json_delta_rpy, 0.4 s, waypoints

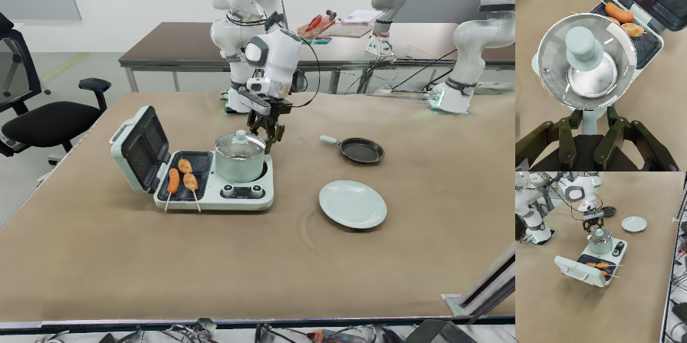R 472 61 88, 14 -24 -96, -74 -67 6, 49. Camera 1247 35 619, -77 2 -64, 2 100 0

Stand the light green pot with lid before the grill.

{"arm": {"position": {"x": 12.4, "y": -1.5, "z": -8.4}, "rotation": {"roll": 0.1, "pitch": -1.3, "yaw": -0.5}}}
